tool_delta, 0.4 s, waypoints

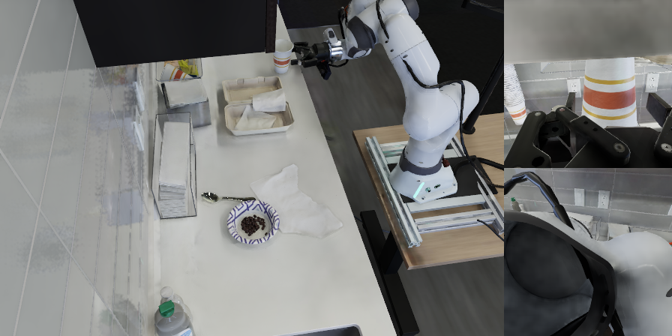R 142 1051 1461, -98 0 -20, 20 -6 -98, 88. Camera 1284, 0 77 64, 100 0 0

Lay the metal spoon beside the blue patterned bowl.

R401533476504521503500
